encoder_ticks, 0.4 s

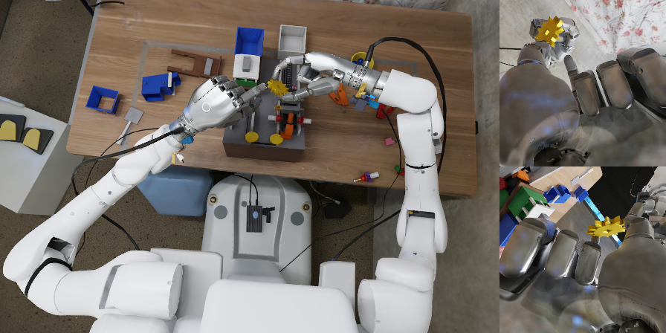R joints -41 -33 -4 -121 12 -18 62, 435 -7 370, -44 75 -49, -90 -41 18, 44, tips -65 -135 237, -63 -192 239, -29 -143 139, -8 -144 134, 11 -149 126. L joints 79 66 -1 -137 47 -6 33, 407 45 390, 65 -62 -44, 41 -20 89, 26, tips -63 149 220, -62 183 221, -33 153 124, -12 156 120, 8 161 112. Camera 107 43 1037, 20 2 -98, 8 -100 0
1584,1673,2008,666,2182,1843,2748,44,-65,-135,237,-63,-192,239,-29,-143,139,-8,-144,134,11,-149,126,2944,2804,2033,486,2586,1982,2418,26,-63,149,220,-62,183,221,-33,153,124,-12,156,120,8,161,112

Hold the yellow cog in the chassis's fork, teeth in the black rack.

1591,1655,1989,672,2202,1849,2734,0,-65,-135,237,-63,-192,239,-29,-143,139,-8,-144,134,11,-149,126,2944,2804,2033,486,2586,1982,2418,28,-63,149,220,-62,183,221,-33,153,124,-12,156,120,8,161,112
